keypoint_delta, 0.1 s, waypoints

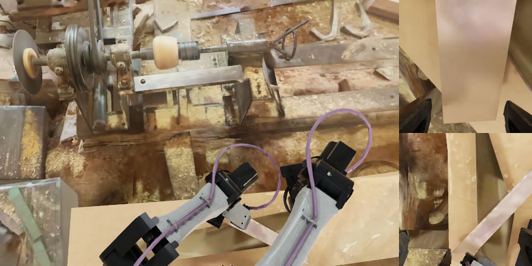R 238 808 139, 5 100 7, 16 6 -99, 90. L 47 954 137, -3 100 1, -46 -1 -89, 63. Camera 1011, 0 93 36, 100 0 0

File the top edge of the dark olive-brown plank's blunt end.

R501499501498500499498500499 L499504499501499503495500495
